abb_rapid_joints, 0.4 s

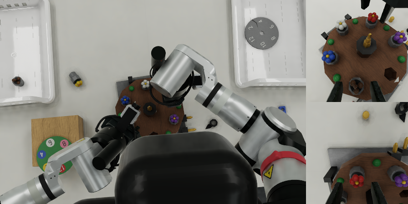R joints -58 -20 42 -73 -38 88 45, 364 -57 112, 0 0 -100, -100 -8 0, 45. L joints -21 43 -52 -119 6 52 60, 267 76 117, 45 -37 -81, -64 -77 0, 41. Camera 134 10 1181, 18 -1 -98, -7 -100 0
T_ROB_R: MoveAbsJ [-57.9,-20.1,42.1,-73.3,-37.5,88.2,45.0], vmax, fine, tool0;
T_ROB_R: g_MoveTo 44.8;
T_ROB_L: MoveAbsJ [-21.4,43.1,-51.6,-118.7,5.9,52.1,59.6], vmax, fine, tool0;
T_ROB_L: g_MoveTo 40.9;

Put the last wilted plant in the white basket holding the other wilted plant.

T_ROB_R: g_MoveTo 45.8;
T_ROB_L: MoveAbsJ [-21.2,41.5,-52.6,-111.1,4.9,45.0,60.2], vmax, fine, tool0;
T_ROB_L: g_MoveTo 42.3;
